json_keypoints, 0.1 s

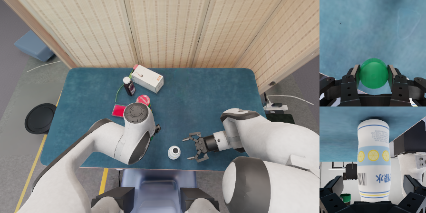R 307 -169 112, -19 92 -34, -98 -21 0, 85. L 361 24 184, -1 0 -100, 44 -90 0, 38. Camera 226 -52 870, 40 3 -92, 1 -100 -3
{"right": {"points": [330.7, -279.6, 152.8, 358.5, -158.4, 112.0, 256.2, -179.9, 112.3]}, "left": {"points": [361.8, 24.6, 304.4, 373.7, -1.7, 184.3, 348.1, 50.5, 184.4]}}

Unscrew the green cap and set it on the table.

{"right": {"points": [335.9, -301.5, 161.6, 362.4, -179.9, 121.1, 260.3, -202.3, 121.8]}, "left": {"points": [361.8, 23.6, 245.6, 366.7, 14.6, 125.6, 357.8, 32.8, 125.6]}}
